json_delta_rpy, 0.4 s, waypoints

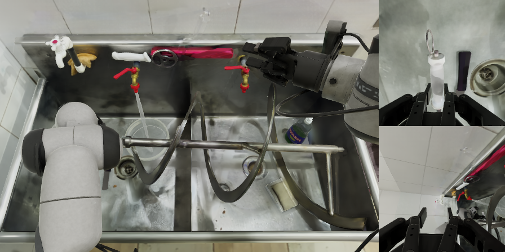R 505 -143 782, 56 79 -26, 0 -31 -95, 45. L 534 452 63, -19 1 -98, -3 -100 0, 28. Camera 73 3 1250, 47 -1 -88, -1 -100 0

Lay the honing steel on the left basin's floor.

{"left": {"position": {"x": -1.0, "y": 4.8, "z": -27.7}, "rotation": {"roll": -0.3, "pitch": 0.8, "yaw": 1.4}, "grip": 0.00}}
